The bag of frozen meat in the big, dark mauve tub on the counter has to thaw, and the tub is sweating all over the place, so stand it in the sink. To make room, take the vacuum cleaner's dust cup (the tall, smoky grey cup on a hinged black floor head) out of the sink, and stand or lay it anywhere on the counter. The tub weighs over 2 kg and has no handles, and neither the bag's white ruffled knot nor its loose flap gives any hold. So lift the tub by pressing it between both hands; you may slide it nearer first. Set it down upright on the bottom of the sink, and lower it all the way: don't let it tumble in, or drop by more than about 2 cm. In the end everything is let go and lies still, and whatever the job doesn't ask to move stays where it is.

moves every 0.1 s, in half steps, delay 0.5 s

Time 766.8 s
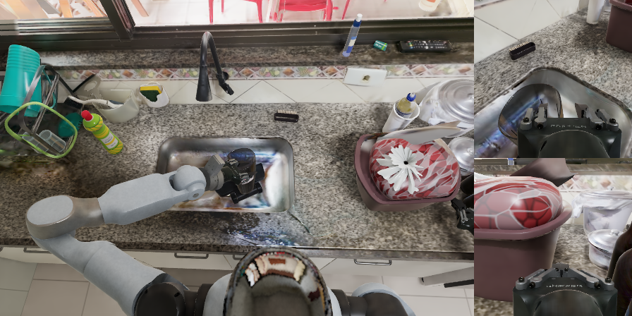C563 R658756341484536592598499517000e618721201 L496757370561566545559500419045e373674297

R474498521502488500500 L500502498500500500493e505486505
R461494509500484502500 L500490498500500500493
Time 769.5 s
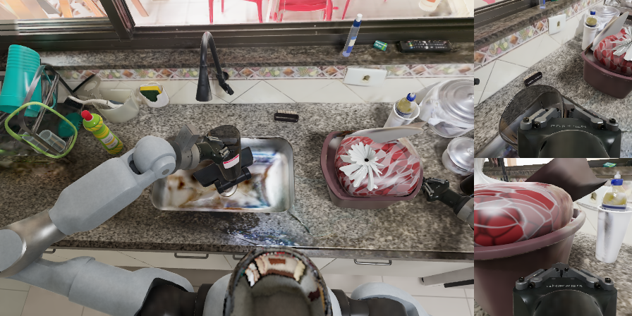C563 R629755358445533577581499558000e632717222 L486708366561566544558501419008e366657277

R442478507502484502500 L449500494500496500493
R427472511502482502500 L428498491
R419470512502480502500 L403498484500496500493
R421468512502480502500 L387498480500496500493
R423470512502480502500 L369500482500494500493e507458378
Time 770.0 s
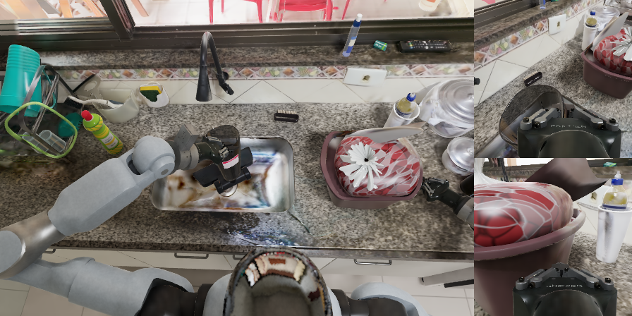C563 R628755358444534576580500559000e632717223 L484707365561566544558500419008e366657274

R423470512502480502500 L354498480500492500493e530406371
R423468512502480502500 L340498482500490500493e545394379
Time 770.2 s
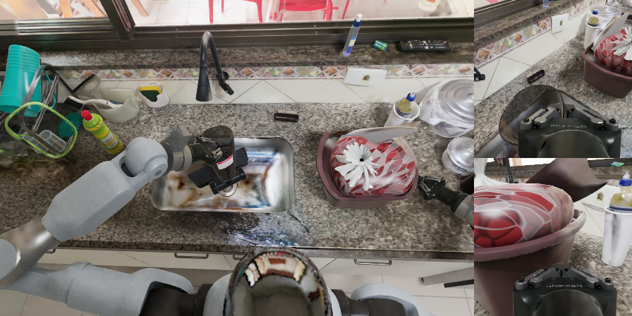C563 R622754359441534573578500563000e633716224 L476707365560566545560501420008e364657267

R423468510502480502500 L347500485498490502493
R436474506502484500500 L367502485498492500493
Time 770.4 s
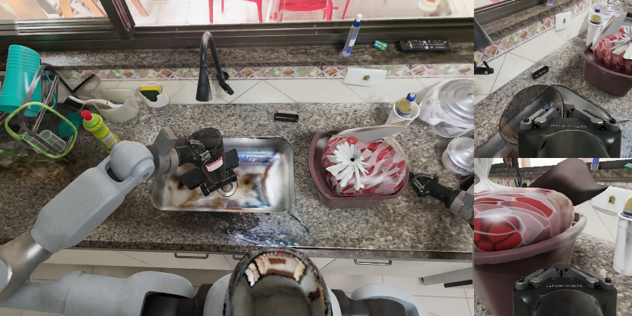C563 R616752361437533570574500567000e634716226 L467707363560566545560501420008e364656258

R450480504502486500500 L365500487500492500493
R470486500502492502500 L366500489500492500493
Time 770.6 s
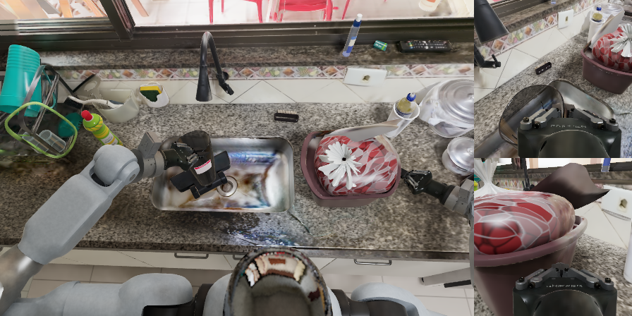C563 R610750362433533566570500571000e635715229 L456707360561565546560500420008e366649247

R482490498 L364500489498492500493e518476482
R488492498 L364498491500486502493e518478484
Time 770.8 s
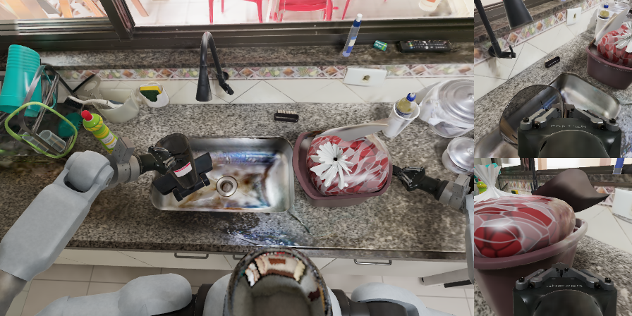C563 R604748363429533562566500575000e635715231 L440707358559566547562500422008e370642237

R490492497 L360500492500482502493
R490492497 L362498489498478500493
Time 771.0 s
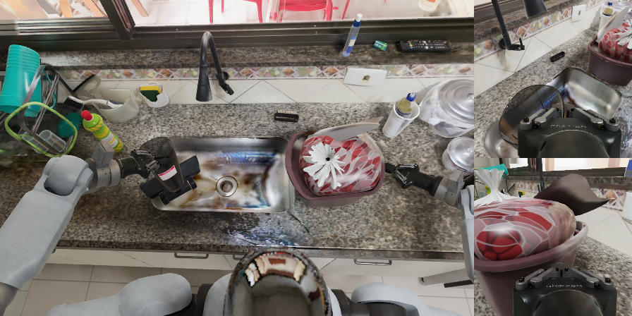C563 R600747364427533560563499577000e636715233 L428707357558565548564500423008e372639233

R490492497 L364498491498476500493
R490492497 L362496493500474502493
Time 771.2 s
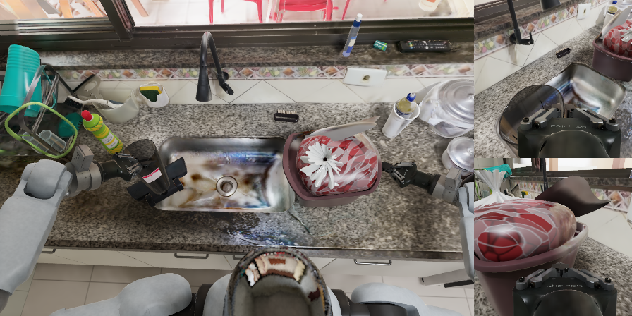C563 R599746364427533559563499578000e636715234 L415707355558565549565500424008e374637230

R490492497 L364496495502474500493
R490492497 L364496493500474500493
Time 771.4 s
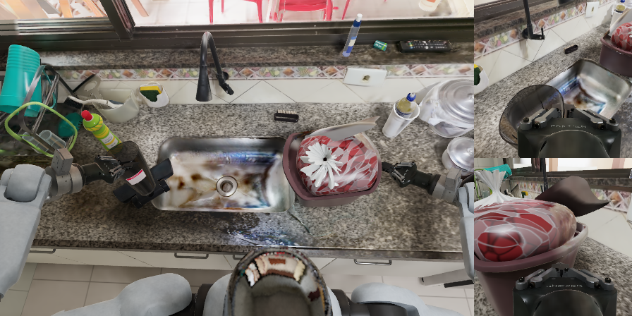C563 R599746364427533559563499578000e636715234 L402707354554566552569500428008e375635229

R490492497 L362496495500474500493e497498510
R490492497 L370496496500474500493
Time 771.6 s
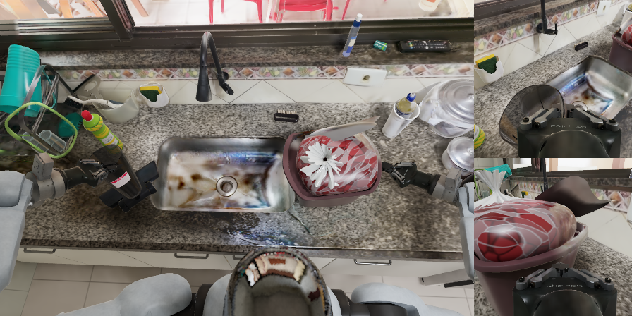C563 R599746364427533559563499578000e636715234 L388707353550566556575500433008e376635228

R490494497 L376500494500476502493
R490494497 L402502494500480500493
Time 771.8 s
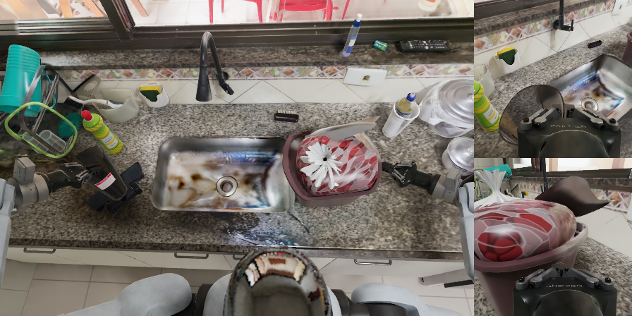C563 R599746364427533559563499578000e636715234 L375707353545566560580500440008e376635227

R490494497 L425502495500484500493
R490494497 L455516498498492500493
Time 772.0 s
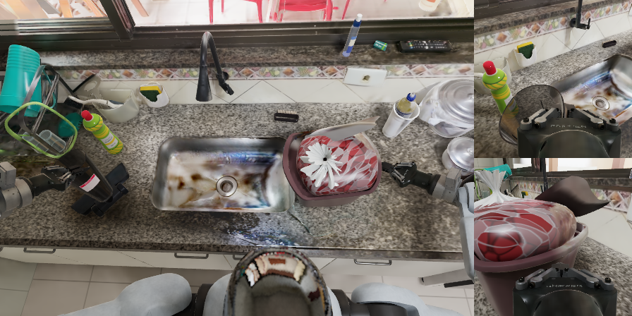C563 R599746364427533559563499578000e636715234 L362707352540566564585500447008e375635228

R490494497 L473528497
R490494497 L492540497
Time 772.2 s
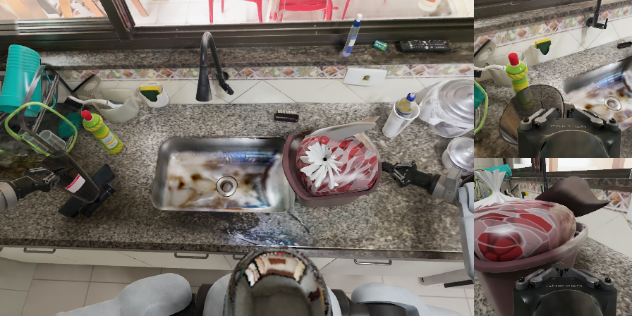C563 R599746364427533559563499578000e636715234 L350707352534566567589501454008e374636229

R490494497 L498542496
R490494497 L500534498
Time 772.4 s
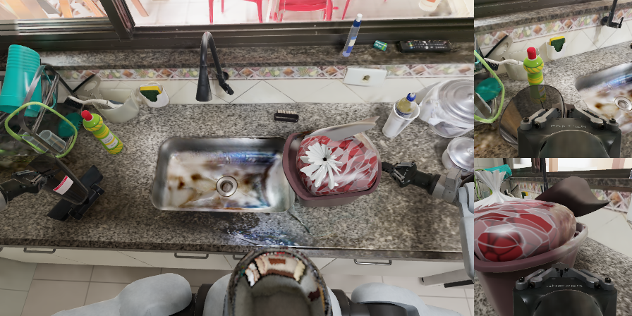C563 R599746364427533559563499578000e636715234 L342707352530566569591501459008e374637230

R490494497 L504526499
R490494497 L502512500
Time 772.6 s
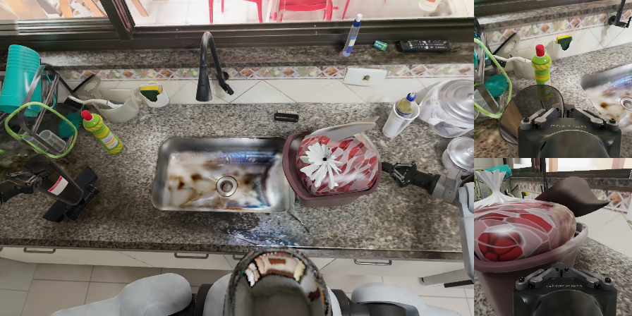C563 R599746364427533559563499578000e636715234 L340710352529566569592501460008e373638232

R490494497 L502506498
R490494497 L504504498
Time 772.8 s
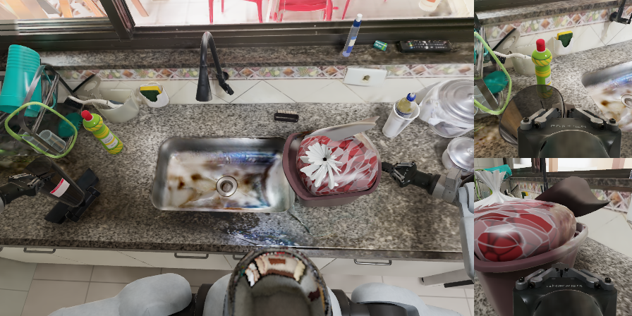C563 R599746364427533559563499578000e636715234 L339714351529566569592501460008e372639232

R490494497 L504504498
R490494497 L504504498
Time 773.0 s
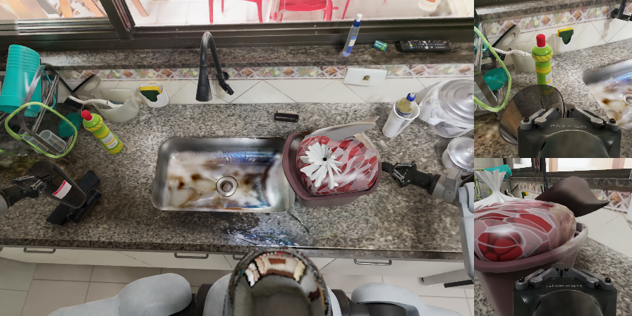C563 R599746364427533559563499578000e636715234 L339716352529566569592501460008e371640233

R490494497 L504504498
R490494497
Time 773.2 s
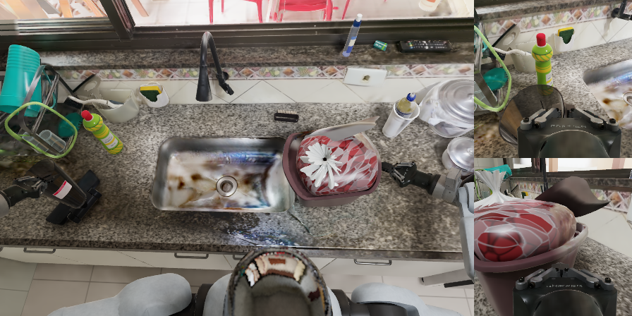C563 R599746364427533559563499578000e636715234 L339717352529566569592501460008e371640233

R490494497
R490494497
R490494497
R490494497 L500500500500498498537
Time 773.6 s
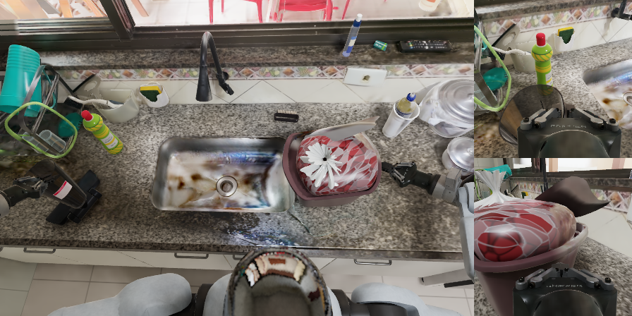C563 R599746364427533559563499578000e636715234 L339717352529566569592501460008e371640233

R490494497 L498500500500498500537
R490494497 L498500498500500500531
